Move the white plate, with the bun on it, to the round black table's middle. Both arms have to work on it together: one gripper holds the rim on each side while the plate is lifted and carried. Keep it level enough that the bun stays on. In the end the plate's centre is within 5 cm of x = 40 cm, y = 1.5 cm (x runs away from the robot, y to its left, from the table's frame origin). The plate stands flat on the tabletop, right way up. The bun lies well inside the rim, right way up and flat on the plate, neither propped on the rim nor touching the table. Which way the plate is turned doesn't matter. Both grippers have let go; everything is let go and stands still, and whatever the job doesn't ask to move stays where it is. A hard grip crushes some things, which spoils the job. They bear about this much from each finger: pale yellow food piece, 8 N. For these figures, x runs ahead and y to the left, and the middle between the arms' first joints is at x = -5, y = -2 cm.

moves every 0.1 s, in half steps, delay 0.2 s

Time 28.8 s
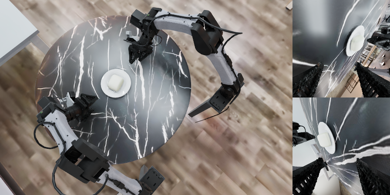C576 R487714349457570443552571547079 L439713295553570547541430558080

R493450504502502512500 L498456513515502503500
R496478500497500506500 L501484506506500499500
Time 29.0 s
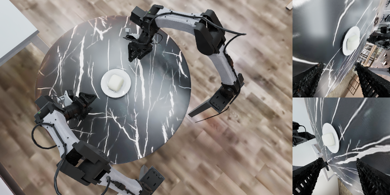C576 R486707350453569445548572550079 L438706297550569552545428553080

hold
R501506502 L503506501
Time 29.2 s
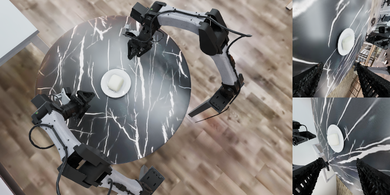C576 R485703350451568445546573550079 L438703298550568554546427550080

R501512502 L502508499
R501514502 L502508499
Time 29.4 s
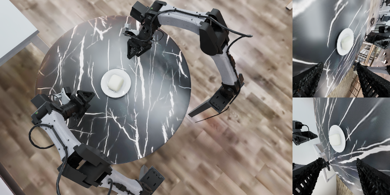C576 R485702350451567445545574549079 L438703298550568554546426550080

R501514502 L499508498
R500514500 L499508498
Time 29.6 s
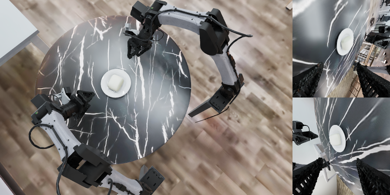C576 R485702350451567444546574549079 L438703298550567554546426550080

R500514500 L499508498
R500514500 L502508499
R502514499 L502508499
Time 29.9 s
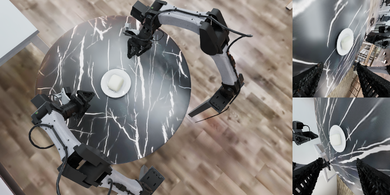C576 R485702350451567444546574549079 L438703298550567554546426550080

R502508499 L500508500
L499506498
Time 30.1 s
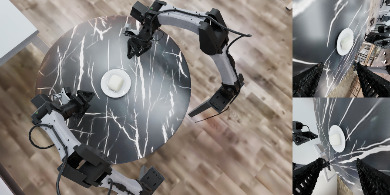C576 R485703350451567444546574549079 L438703298550567554546426550080

L499506498
L500506500
